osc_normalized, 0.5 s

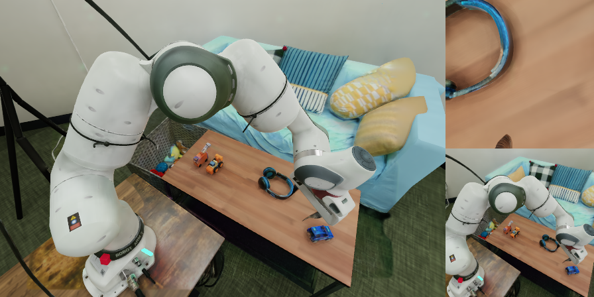R 433 -399 139, 2 18 -98, -40 -90 -18, 90. Camera 3 -359 820, 56 40 -73, 58 -82 0

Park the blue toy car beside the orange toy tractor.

[-0.036, -0.309, -0.058, -0.135, 0.025, -0.374, -1.00]
